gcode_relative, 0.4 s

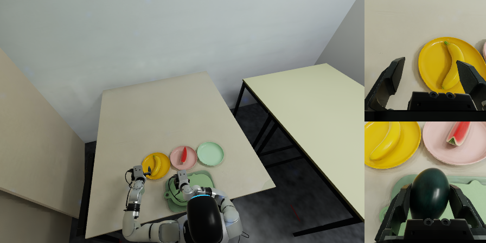R 292 77 94, 73 23 -64, 22 -97 -10, 53. L 367 308 125, 90 6 -43, 7 -100 0, 81. Camera -94 65 1091, 65 -3 -76, -8 -100 -3

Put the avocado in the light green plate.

T1 G91 G1 X1.9 Y-2.2 Z0.1 A0.0 B-0.1 C-0.2 S12.5
T2 G91 G1 X0.0 Y0.0 Z0.0 A0.0 B0.0 C0.0 S81.6
